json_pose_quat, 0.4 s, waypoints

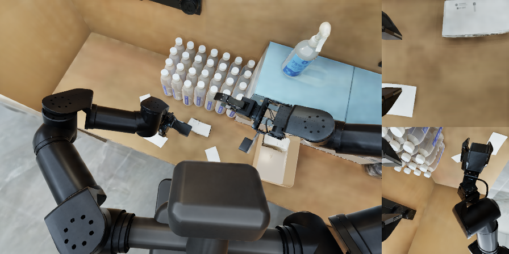R 390 -41 359, 44 84 -32, -13 41 90, 72. L 364 171 50, 3 -1 -100, -92 40 -3, 72. Camera 111 37 962, 28 2 -96, 8 -100 0
{"right": {"position": [0.390, -0.041, 0.359], "rotation": [0.222, 0.071, 0.809, 0.540], "gripper": 0.072}, "left": {"position": [0.364, 0.171, 0.050], "rotation": [0.010, -0.548, 0.837, -0.010], "gripper": 0.072}}

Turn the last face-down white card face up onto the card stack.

{"right": {"rotation": [0.222, 0.070, 0.809, 0.540], "gripper": 0.073}, "left": {"position": [0.316, 0.237, 0.020], "rotation": [0.000, -0.540, 0.841, 0.001], "gripper": 0.073}}
